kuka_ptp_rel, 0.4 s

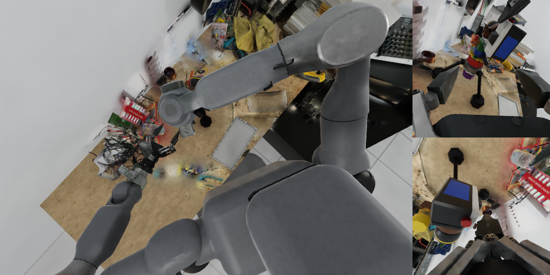R joints -116 -86 97 101 14 -7 -68, 420 95 313, 34 -3 -94, 9 100 0, 0. L joints 14 2 68 -119 -85 -29 29, 353 170 249, 59 -79 -13, -68 -58 44, 87. Camera 172 95 1094, 11 -5 -99, -39 -92 0

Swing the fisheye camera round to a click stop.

R: PTP_REL {A1 0.39, A2 0.78, A3 0.13, A4 1.72, A5 -0.58, A6 -0.58, A7 0.07}
L: PTP_REL {A1 -0.10, A2 0.00, A3 -0.12, A4 0.11, A5 -0.13, A6 0.17, A7 0.00}
L: GRIP(87.8)
